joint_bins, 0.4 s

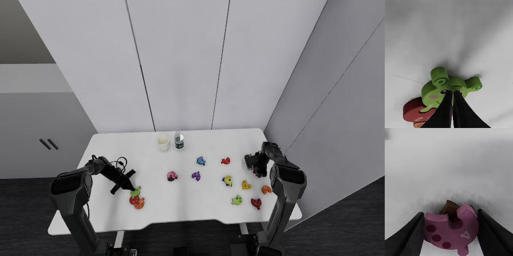R joints -16 122 -81 -2 54 -104, 380 -422 23, 0 0 -100, 100 -5 0, 49. L joints 13 117 -65 -31 65 -9, 303 270 27, -19 -51 -84, 67 -69 27, 0. Camera -81 -15 880, 69 -4 -72, -5 -100 1

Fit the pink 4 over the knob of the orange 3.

128 118 132 128 126 127 98 128 128 128 128 128 128 0
